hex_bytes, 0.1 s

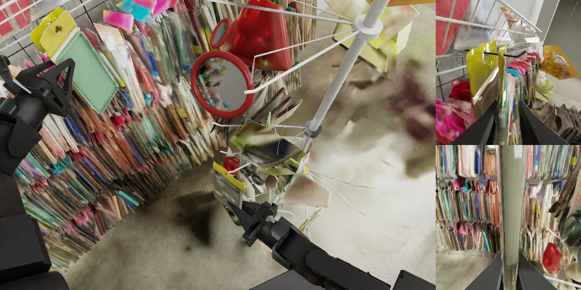R 37 748 218, -74 13 66, 66 0 75, 10. L -286 474 403, 38 -1 92, 90 -22 -37, 24. Camera 1380, 0 90 44, 100 0 0

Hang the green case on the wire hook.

7EF81E7FB8128017E2FFF7FB80B7E3800800800C02
